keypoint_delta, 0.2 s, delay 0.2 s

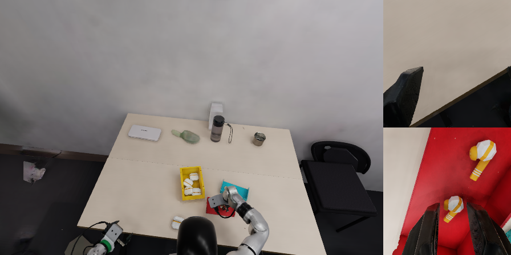R 197 1056 387, -10 99 -3, -25 0 97, 26. L -279 1017 266, 41 53 74, 80 18 -57, 82. Camera 1073, 2 75 66, 100 -3 0

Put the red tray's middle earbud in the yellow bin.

R501506499495499512503499483 L500500500
